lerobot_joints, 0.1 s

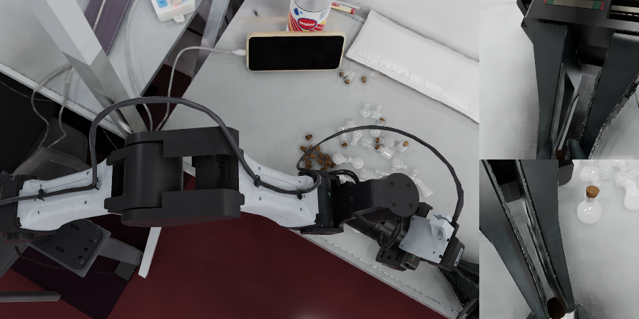R joints -31 111 41 -41 -62 -112, 252 -286 17, 31 84 -44, 94 -35 -1, 16. L joints -60 142 87 33 25 13, 254 -269 36, 5 -94 -33, -100 -4 -5, 7. Camera 58 -22 795, 23 13 -96, 49 -87 0
{"right_j1.pos": -30.6, "right_j2.pos": 110.6, "right_j3.pos": 41.4, "right_j4.pos": -40.6, "right_j5.pos": -62.1, "right_j6.pos": -111.9, "right_grip.pos": 17, "left_j1.pos": -59.8, "left_j2.pos": 141.9, "left_j3.pos": 87.0, "left_j4.pos": 33.2, "left_j5.pos": 25.3, "left_j6.pos": 12.5, "left_grip.pos": 8}

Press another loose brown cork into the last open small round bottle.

{"right_j1.pos": -30.7, "right_j2.pos": 110.6, "right_j3.pos": 41.4, "right_j4.pos": -40.5, "right_j5.pos": -62.1, "right_j6.pos": -111.9, "right_grip.pos": 11, "left_j1.pos": -59.8, "left_j2.pos": 141.9, "left_j3.pos": 87.0, "left_j4.pos": 33.2, "left_j5.pos": 25.3, "left_j6.pos": 12.6, "left_grip.pos": 3}
